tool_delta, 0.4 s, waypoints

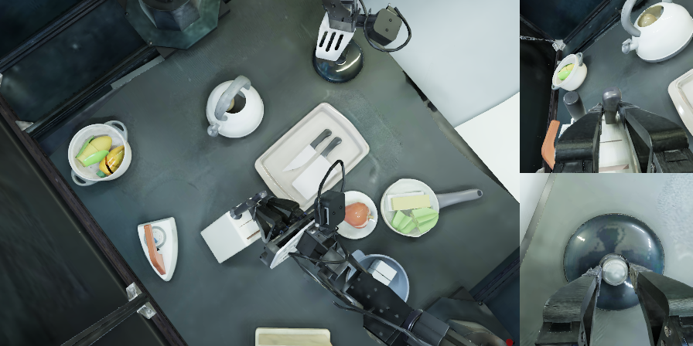R 178 734 359, 29 95 -11, -38 1 -93, 26. L -4 634 32, -70 30 65, 66 61 44, 11. Camera 766, 0 99 13, 100 0 0

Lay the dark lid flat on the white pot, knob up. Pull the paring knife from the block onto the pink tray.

R505500491500501500474 L510498497500500500489
